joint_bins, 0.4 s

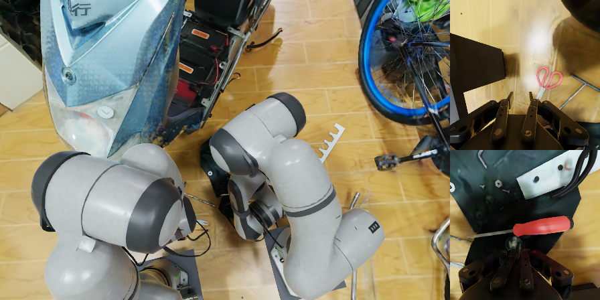R joints 22 53 3 -160 -1 210 37, 209 -125 33, -5 1 -100, -24 -97 1, 6. L joints -22 24 -12 -169 -44 173 -75, 152 141 131, -33 2 -95, 94 -8 -33, 40. Camera 87 -4 1212, 30 -7 -95, -23 -97 0

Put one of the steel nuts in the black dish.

127 97 129 109 127 116 129 111 128 128 128 128 128 128 128 116
